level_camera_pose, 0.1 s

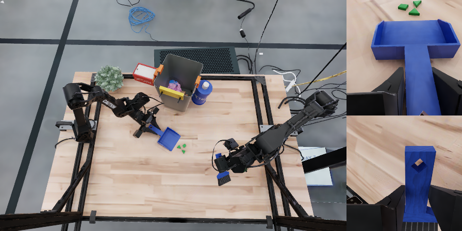R 210 892 163, -45 89 -6, 82 44 37, 24. L -81 1014 351, 71 54 -45, -53 0 -85, 24. Camera 1031, 0 92 40, 100 0 0
R553723291455589494582544537024 L480753338571554455447500415024

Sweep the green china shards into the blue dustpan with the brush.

R543726292440580504568549554000 L480753338571554455447500415000
